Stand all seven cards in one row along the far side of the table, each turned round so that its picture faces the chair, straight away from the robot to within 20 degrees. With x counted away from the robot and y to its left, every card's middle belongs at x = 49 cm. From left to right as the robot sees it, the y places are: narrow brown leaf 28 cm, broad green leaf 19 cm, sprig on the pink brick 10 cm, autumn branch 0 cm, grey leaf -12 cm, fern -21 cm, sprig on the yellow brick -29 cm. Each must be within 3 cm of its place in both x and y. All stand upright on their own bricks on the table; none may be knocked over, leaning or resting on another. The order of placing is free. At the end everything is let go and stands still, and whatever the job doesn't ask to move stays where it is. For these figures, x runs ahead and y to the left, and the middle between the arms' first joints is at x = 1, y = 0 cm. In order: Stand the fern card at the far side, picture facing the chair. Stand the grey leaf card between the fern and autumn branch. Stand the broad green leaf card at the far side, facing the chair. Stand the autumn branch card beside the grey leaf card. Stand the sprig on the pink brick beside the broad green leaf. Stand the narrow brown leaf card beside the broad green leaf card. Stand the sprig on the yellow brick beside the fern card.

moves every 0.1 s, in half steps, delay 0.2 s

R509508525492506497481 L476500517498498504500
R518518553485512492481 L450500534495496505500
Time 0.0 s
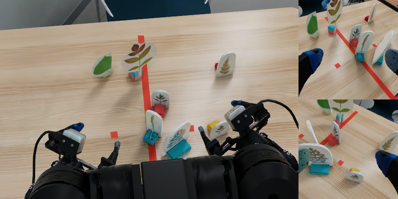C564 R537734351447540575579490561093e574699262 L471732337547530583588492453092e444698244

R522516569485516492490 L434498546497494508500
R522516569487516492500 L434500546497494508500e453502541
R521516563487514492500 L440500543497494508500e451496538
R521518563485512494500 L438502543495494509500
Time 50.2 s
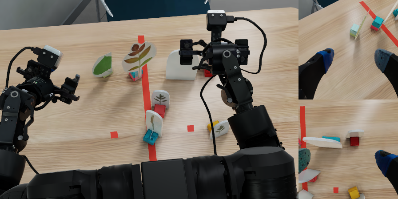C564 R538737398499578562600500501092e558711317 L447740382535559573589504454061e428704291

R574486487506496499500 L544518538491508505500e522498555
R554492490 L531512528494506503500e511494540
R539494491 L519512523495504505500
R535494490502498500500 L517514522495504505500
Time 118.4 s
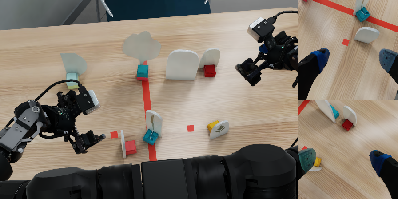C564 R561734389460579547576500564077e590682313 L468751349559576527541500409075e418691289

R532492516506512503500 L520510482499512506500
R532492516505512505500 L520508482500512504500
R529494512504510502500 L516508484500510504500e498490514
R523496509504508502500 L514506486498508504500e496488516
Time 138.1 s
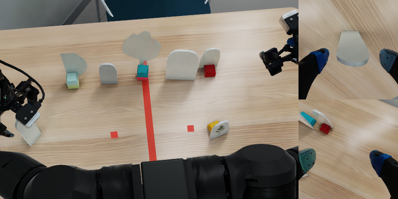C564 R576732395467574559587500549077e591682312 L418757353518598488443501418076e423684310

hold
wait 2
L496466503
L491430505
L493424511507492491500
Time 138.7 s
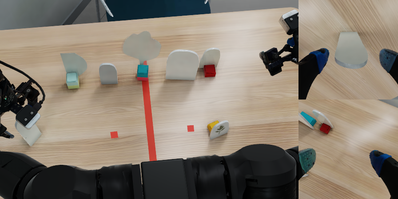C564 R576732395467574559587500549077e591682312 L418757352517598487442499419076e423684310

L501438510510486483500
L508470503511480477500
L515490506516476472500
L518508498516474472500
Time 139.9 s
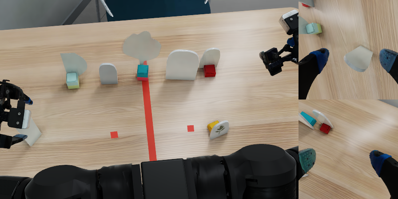C564 R576732395467574559587500549077e591682312 L424749352549582529490538408076e415683290

L532506502511466493500
L532504504508464497500
L532504502504464498500e494480483
L532500504502464498500e495484489
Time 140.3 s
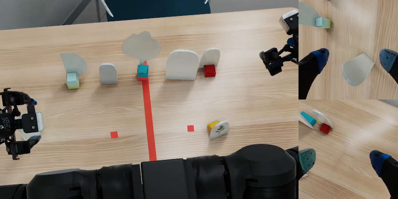C564 R576732395467574559587500549077e591682312 L429751353543576549516547413076e414682282

L530502504500464498500
L531498508500464498500
L529498508500464498500
L529496510500464496500
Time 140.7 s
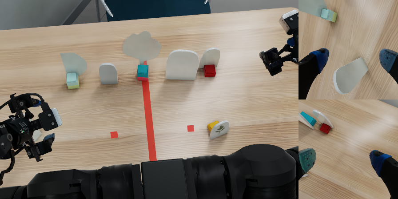C564 R576732395467574559587500549077e591682312 L434752354527576560539548422076e413680280

L527498507497462496500
L523496507497462496500
L523496507499464494500
L519496506497462494500
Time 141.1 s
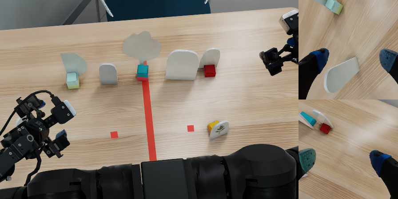C564 R576732395467574559587500549077e591682312 L438752355509577564559547435076e414684280

L517498506497462492500
L513496508499462492500
L509496505499462492500
L507494505501462490500
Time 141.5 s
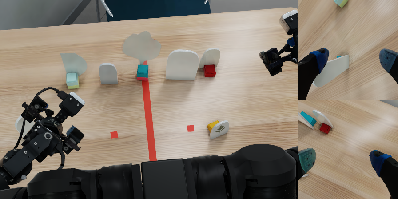C564 R576732395467574559587500549077e591682312 L441752355494578562576544452076e417690281

L505494507503462490500
L502496504503462490500
L498496502503462490500
L492494503505462491500e527534493
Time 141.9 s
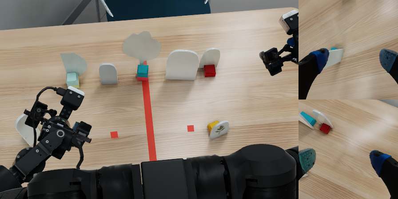C564 R576732395467574559587500549077e591682312 L442753354482579558589539475076e421696282

L492496501505462491500e531538490
L489500495503462488500
L485500492503462488500
L479496493505462491500
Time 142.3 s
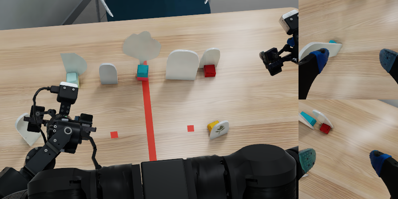C564 R576732395467574559587500549077e591682312 L441752354472579554594533501076e425702282

L479498493507462491500e536534484
L477496493507462491500e547540477
L475500487506460487500
L471494490505460489500
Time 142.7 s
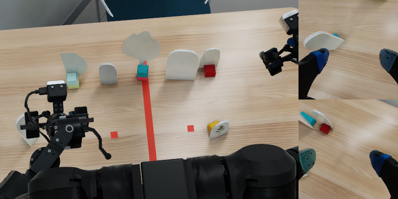C564 R576732395467574559587500549077e591682312 L437750353463578550593526527076e430707281

L469492490507460489500
L469492490510462487500
L467492488508462487500
L469488490507464489500e552524504
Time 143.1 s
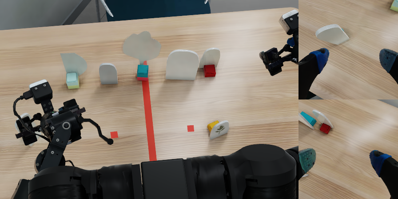C564 R576732395467574559587500549077e591682312 L432749352457579544584517552076e440713278

L473488493507468491500e547520508
L480492496507476491500
L474486497509474491500
L466480496511466489500
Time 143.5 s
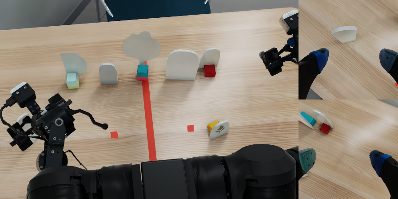C564 R576732395467574559587500549077e591682312 L427747350453580537570509571076e449717278

L476484499509478493500e530508518
L492494501504492497500
hold
hold
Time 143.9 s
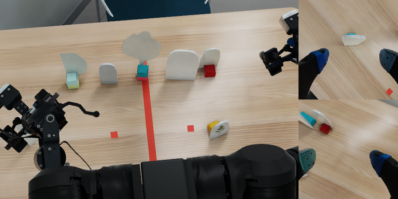C564 R576732395467574559587500549077e591682312 L422744349451580534558501581076e453719280

hold
L488520513
L481542526500496500500
L479558522e535506528
L484554514e541506525
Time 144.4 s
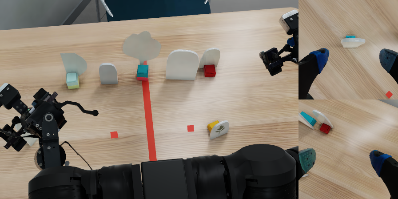C564 R576732395467574559587500549077e591682312 L421746351450579534558501582076e455719281

L491538507
L491526505
L491526509
L495520505e519500512
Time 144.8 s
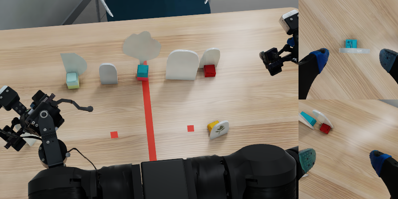C564 R576732395467574559587500549077e591682312 L417755353450580533556502583076e460720285

L498512502500500498482e521500511
L500506504500500498482
L498504502500500498460
L500502502500500500460
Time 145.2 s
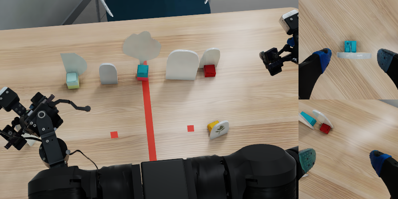C564 R576732395467574559587500549077e591682312 L417758354451580533557501582064e462720287

L498500500500500500460
L500500500500500500460
L500500500500500500460
L502480504
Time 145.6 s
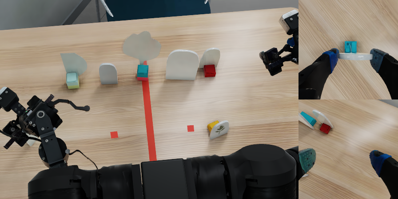C564 R576732395467574559587500549077e591682312 L416758355451580533557501582047e462720287

L501460508500504500490
L499466508
L495482505
L502498502
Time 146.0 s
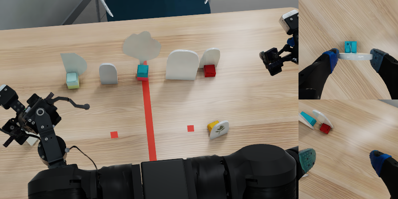C564 R576732395467574559587500549077e591682312 L417755355452581533557501582047e461720288

hold
L505486529500516500490
L509474558500532500490
L509476574502538500490
L511492572500540500490
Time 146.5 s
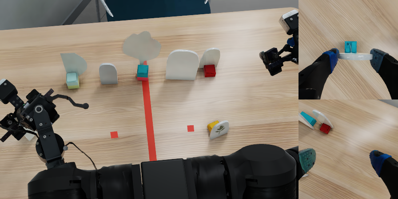C564 R576732395467574559587500549077e591682312 L417752359454581537563501577047e459719290

L512498570498540500490
L510496570500540500490
L507498571500540500490
L508504569500540500490
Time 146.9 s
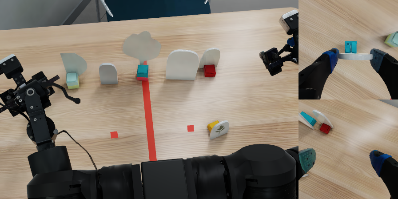C564 R576732395467574559587500549077e591682312 L419749373466581549583501556047e453716298

L510506568500538500490
L509508561498536500490
L505504539498522500490
L502510531500518500490
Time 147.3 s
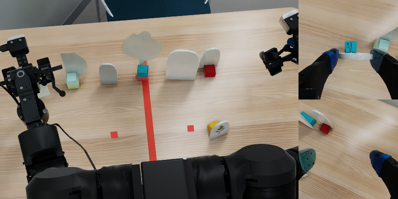C564 R576732395467574559587500549077e591682312 L421750387481580556595501530047e448711307

L506516531500520500490
L505516529498518498490
L503512525498514500490
L499506512498508500490
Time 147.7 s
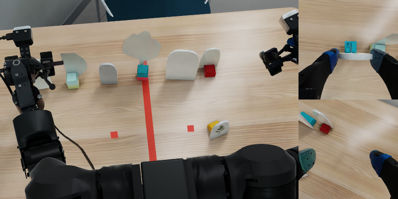C564 R576732395467574559587500549077e591682312 L422752394490580559599501515047e446706313

L500510504
L498514502
L500518502500504500490
L500514502
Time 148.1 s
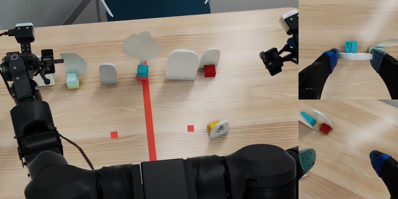C564 R576732395467574559587500549077e591682312 L423754397494581559599500510047e445702317

L500510502
L498510502
L500510502
L500508500
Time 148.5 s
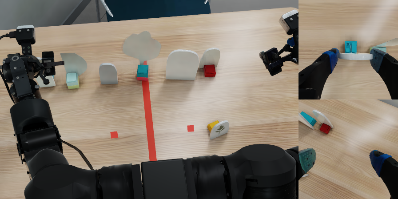C564 R576732395467574559587500549077e591682312 L423756397495581559600500509047e445701319

L500504500498500502526
L500500500500500502526
L502500502500500500521
hold
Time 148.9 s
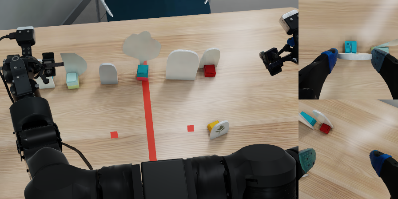C564 R576732395467574559587500549077e591682312 L422757397494581559600501509058e445700319

hold
hold
hold
hold
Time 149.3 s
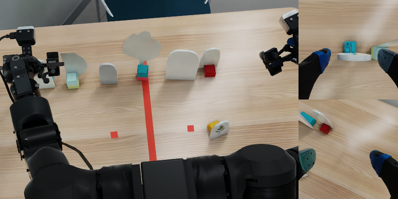C564 R576732395467574559587500549077e591682312 L422757398494581558600501509070e445700319

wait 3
R484516480494500497500 L502474486
R469530460490502497500 L501446474
R467532458490500497500 L498444480
R465536453490500497500 L487446476506500501500
R464536451491502495500 L486446466506500501500
R457542442487500494500 L479440461508498501500
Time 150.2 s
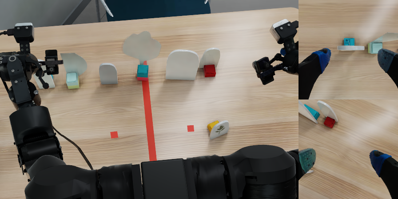C564 R572736390470577556588500547077e592681309 L423749394495581558600501508070e445705313

R467528460490500497500 L487458474
R471528460492502497500 L473466473508500501500
R469534454490504497500 L462464461510502501500
R457542442486500496500 L447460451512500503500
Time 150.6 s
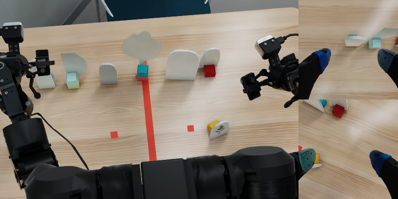C564 R565742381474581552589499546077e593680306 L420739388494579562600501509070e443708307

R469530460490500497500 L466470468510500501500
R469528460492500497500 L486490484
R465536453490502497500e495522491 L499498494
R454540444488500499500e493528491
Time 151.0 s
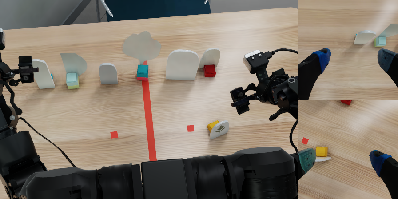C564 R560748373478585548590499543077e593680305 L413733382493574567600501509070e439709301

R466528462492502499500
R473522471494502497500
R477520471494502497500
R474522467492500499500
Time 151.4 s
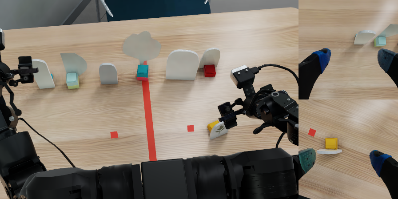C564 R554754365481588543591499542077e593684304 L413733382494574567600501509070e439710301

R481518474494500499500
R484514480
R488512482496500500500
R488512484
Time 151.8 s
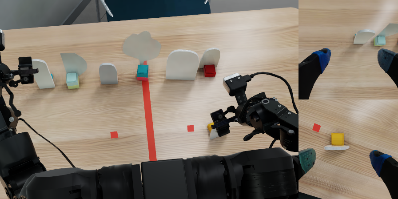C564 R550757361482590541591500541077e592686303 L413733381494574567600501508070e439710301

R488510486496500500500
R488512484
R488510486496500500500
R491508489
